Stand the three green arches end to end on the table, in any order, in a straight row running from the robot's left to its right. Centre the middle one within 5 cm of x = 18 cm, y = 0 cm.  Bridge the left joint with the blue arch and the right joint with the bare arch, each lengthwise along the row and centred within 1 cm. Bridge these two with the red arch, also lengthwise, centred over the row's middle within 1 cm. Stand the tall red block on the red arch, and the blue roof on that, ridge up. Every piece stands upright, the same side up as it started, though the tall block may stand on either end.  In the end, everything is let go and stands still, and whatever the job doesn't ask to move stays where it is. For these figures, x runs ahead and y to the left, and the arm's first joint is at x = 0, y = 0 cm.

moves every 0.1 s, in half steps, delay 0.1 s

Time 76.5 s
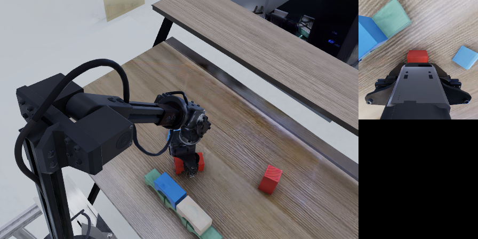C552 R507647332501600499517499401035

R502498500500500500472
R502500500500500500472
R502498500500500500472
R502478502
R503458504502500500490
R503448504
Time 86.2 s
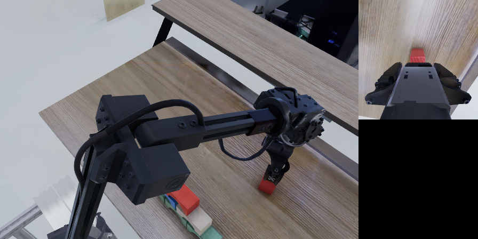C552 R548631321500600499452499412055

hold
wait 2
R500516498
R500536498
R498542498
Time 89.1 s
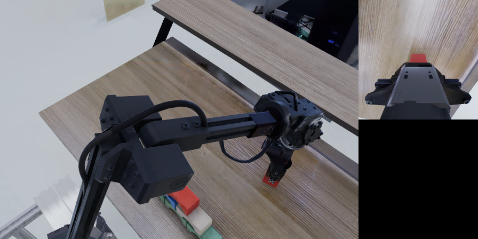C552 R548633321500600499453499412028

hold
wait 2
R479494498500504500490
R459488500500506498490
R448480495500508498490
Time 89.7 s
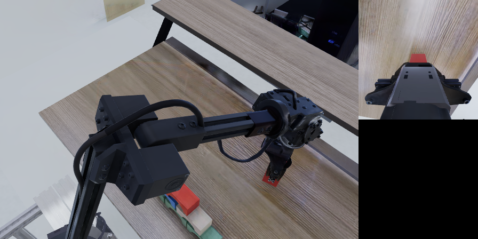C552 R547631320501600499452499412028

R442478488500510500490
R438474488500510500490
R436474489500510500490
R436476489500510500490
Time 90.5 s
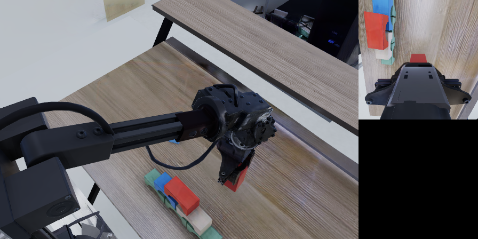C552 R525620313501600499438500422028

R434476487500508502490
R436476489500510502490
R443480491500508502490
R460490494
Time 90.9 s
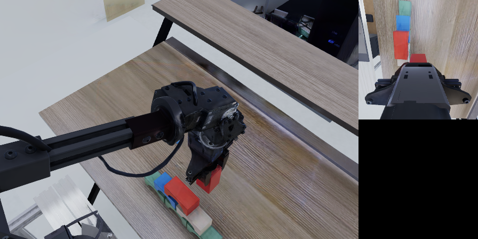C552 R514615309501600498432499426028

R464498495500504502490
R464504495501506504490
R466504495501504504490
R475512499
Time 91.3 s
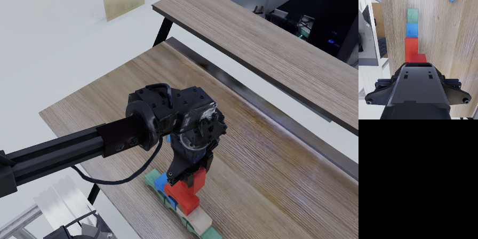C552 R508613308501600499430500429028

R484518501500502502490
R489520504
R489518504
R493520504502502500490
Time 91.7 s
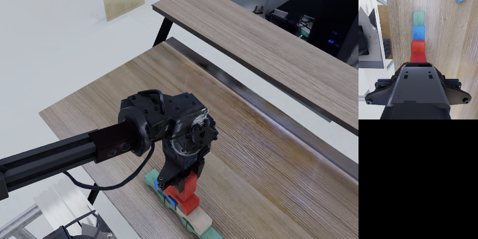C552 R505615307498600497429497430028

R495520505
R495516505
R495510503
R495508503
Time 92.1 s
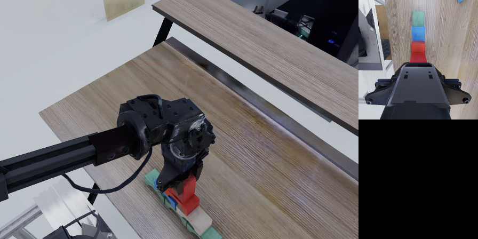C552 R505617307499600498429498430028

R495508505
R495506505
R497506505
R496506503
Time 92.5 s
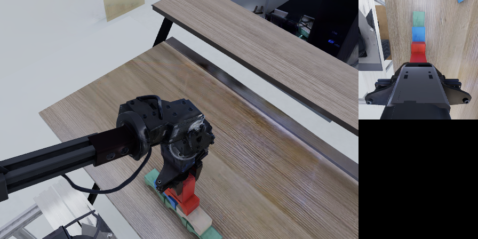C552 R504618307499600498428498430028

R498504502
hold
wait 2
R500500500502500498529
R500500500500500498529
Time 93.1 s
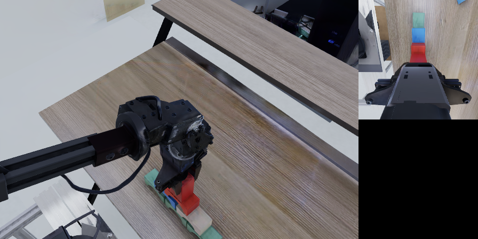C552 R504618307499600498428498430031

R500500500500500500523
R500500498500500500505
hold
hold
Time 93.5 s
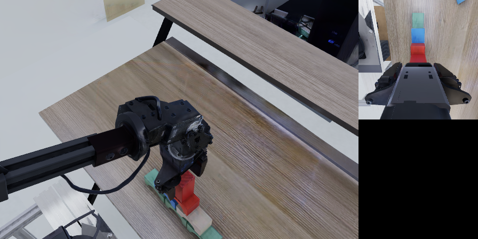C552 R504618307499600499428499430055

hold
R500482500
R498464498498500502500
R500448512498508502500
R501440526498516500500
R499464545500524500500
R497490556500530500500
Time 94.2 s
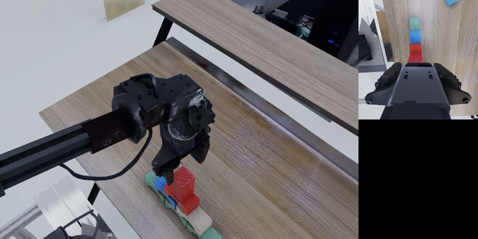C552 R504609311500600499421499438055

R494512558498532500500
R494522560498532500500
R494528560498532500500
R499532564500532498500
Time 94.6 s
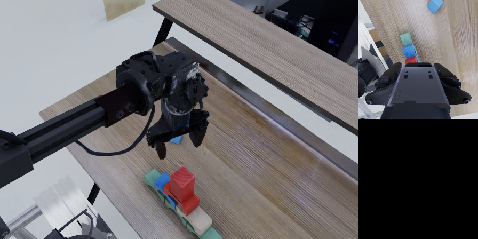C552 R502611321498600497408497462055

R497534564500532500500
R497536562498532500500
R497536562500532500500
R495536562500532500500
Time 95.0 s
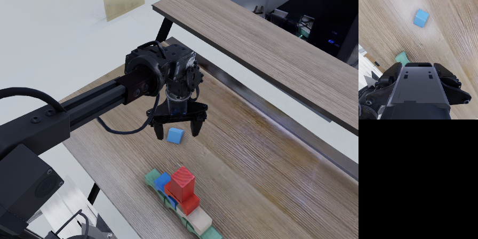C552 R502618332498600498401498487055

R494538560500532500500
R496542560500532500500
R495546554500530500500
R496548548500524500500
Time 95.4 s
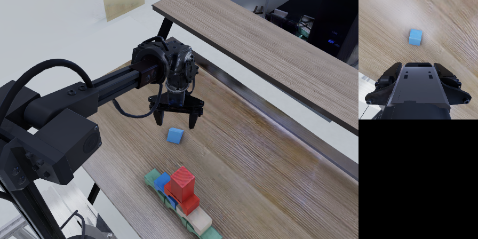C552 R501626343498600499401498513055

R496530529500512500500
R498528521500508500500
R499528523502510500500
R500526520500508500500
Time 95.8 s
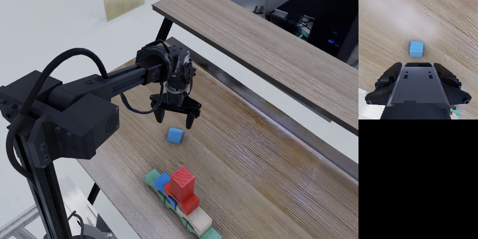C552 R501632348498600499403498524055

R499522515500506500500
R500522510
R499520506500502500500
R496518503
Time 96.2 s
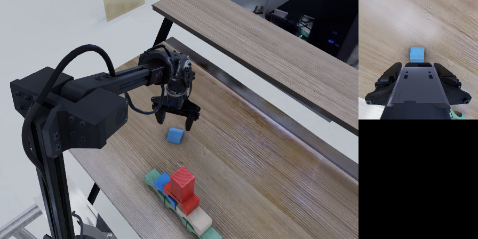C552 R501637351498600499404498527055

R499512504
R499512504498502500500
R498516502
R499518504
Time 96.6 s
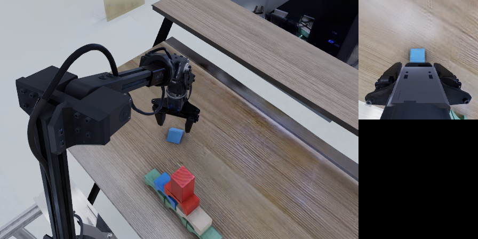C552 R501639351498600498404498528055

R499512504
R498508500
R498504502
R498504502
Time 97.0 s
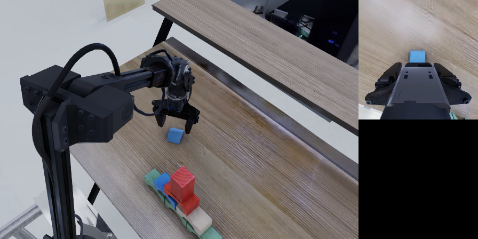C552 R501640351498600498404498528055

hold
R498504500
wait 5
R500514500
R500530500500502500500
R499534496
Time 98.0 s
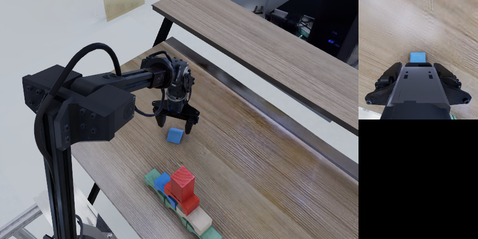C552 R501642352498600499404499528055

R499532496
R500522498
R498518498
R500508498500500500460
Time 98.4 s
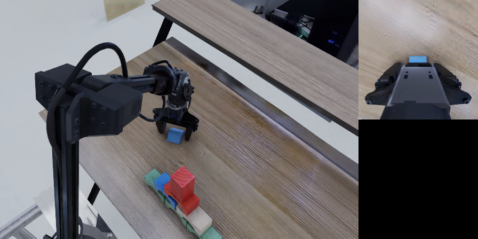C552 R501648352498600499404499529055

R500504498500500500460
R500500500500500500460
R500500500500500500473
R500500500500500500473
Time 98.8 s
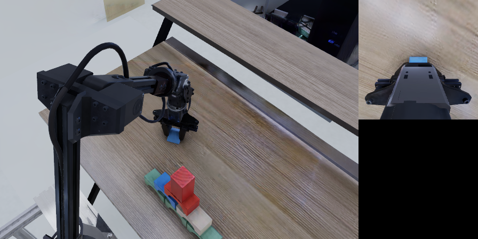C552 R500649352498600499404499529028

R500500500500500500473
R500480502
R501458506502500500490
R501444506
R501438506
R502456508
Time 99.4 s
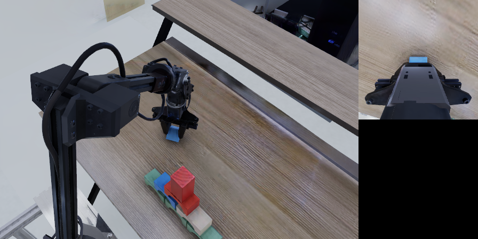C552 R500644351498600498404498529028

R501480506
R500488502
R500488502
R500490502
R500490502
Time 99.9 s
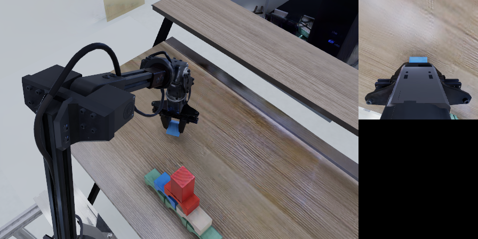C552 R500641352498600499404499529028

R500492502
R500494502
hold
hold
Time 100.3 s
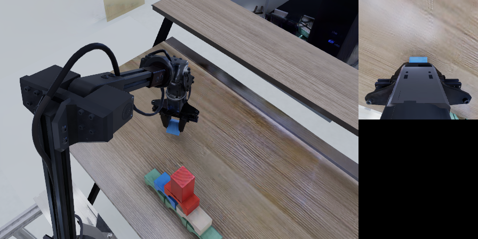C552 R500640352498600499404499529028

hold
R506486480500506500490
R510472461500514500490
R510452439498520500490
R510440422498524502490
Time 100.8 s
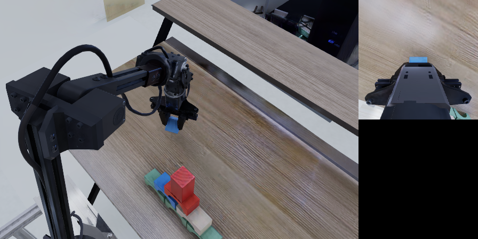C552 R500635349499600500405499532028

R513428418500526500490
R513424414500528498490
R512424412500526498490
R514424411500526498490
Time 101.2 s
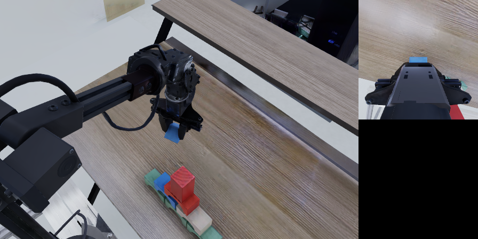C552 R501620333498600500412498548028

R513434416500526498490
R512440422500524498490
R512454428500522498490
R513462436501522496490
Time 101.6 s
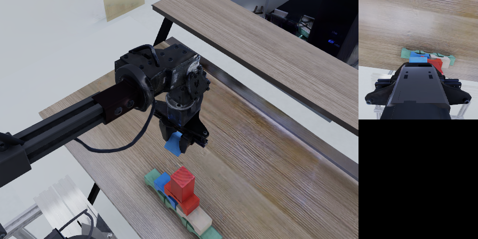C552 R503606318498600500422498562028

R510492449500518498490
R508518461498512500490
R506528470496508501490
R506520480
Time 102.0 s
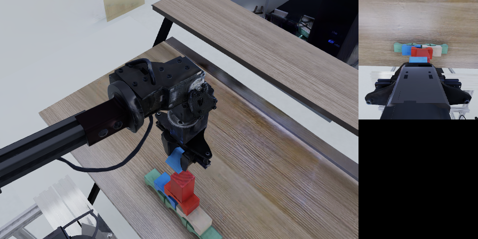C552 R503605309497600500429498571028

R506518489
R506522491
R506524489500502498490
R506520491
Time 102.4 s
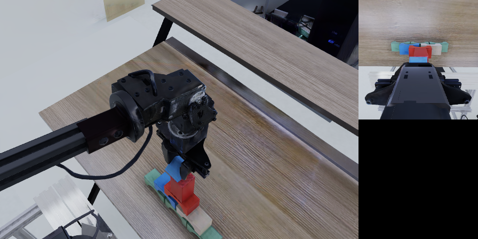C552 R503608308497600500430498572028

R504518491
R505520493
R505520493
R505514493
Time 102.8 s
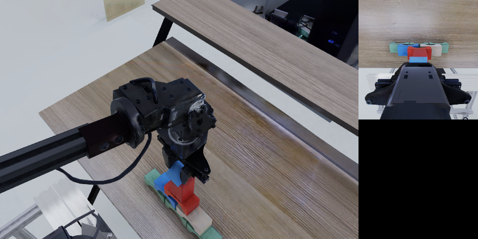C552 R503610307497600500431498572028

R505510493
R505508495
R505508493
R505508493
R505508495
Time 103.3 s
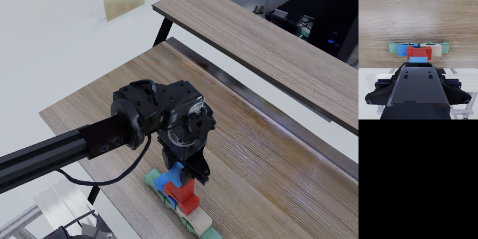C552 R504611307497600500431498572028

R504506497
R503504495
hold
hold
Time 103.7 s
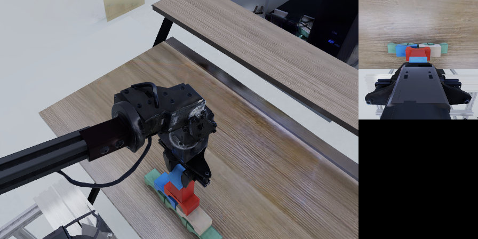C552 R504611306498600500431498572028

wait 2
R500500500502500500529
R500500500502500500529
R500500500500500500523
R498500502500500500505
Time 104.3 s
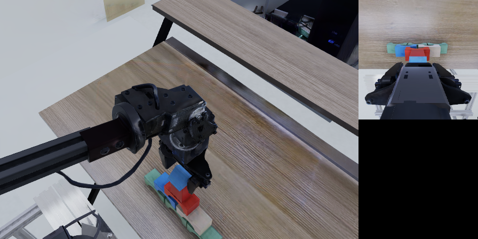C552 R504611306498600500431498572053

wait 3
R500490500
R498480500
R498468500
R500456502
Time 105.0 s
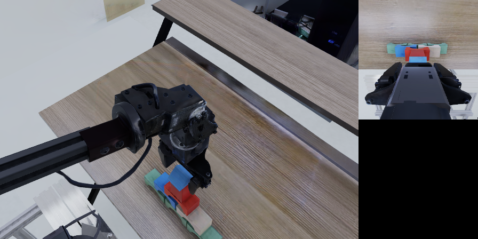C552 R504610306498600500431499572055

R500450500
R500450500
R500460500
R498470500
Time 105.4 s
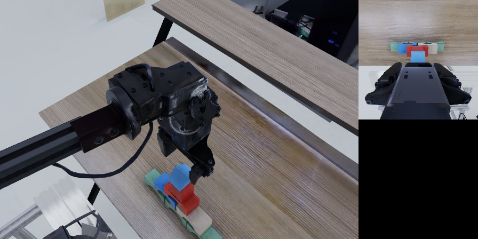C552 R505602306499600501431499572055

R498482500
R498488500
R498492498
R498494498
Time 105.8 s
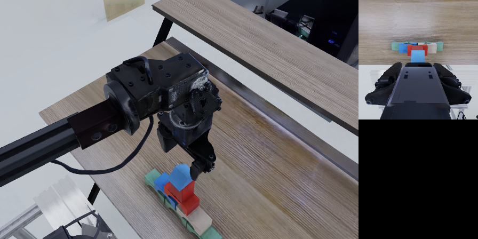C552 R505600306499600501431499572055

R500492500
R498492500
R498494500
R500498500
hold
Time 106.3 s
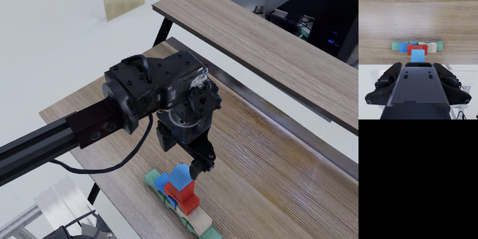C552 R504599306499600501431499572055

hold
hold
hold
hold
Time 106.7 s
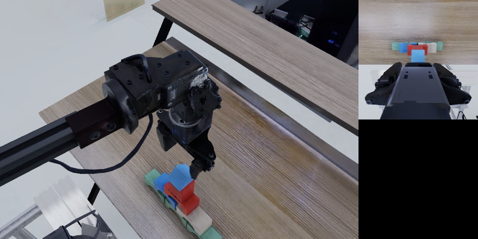C552 R505599306499600501431499572055

hold
hold
hold
hold
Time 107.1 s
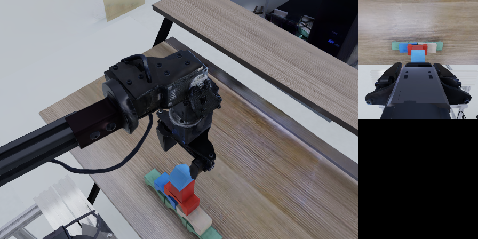C552 R505599306499600501431499572055

hold
hold
hold
hold
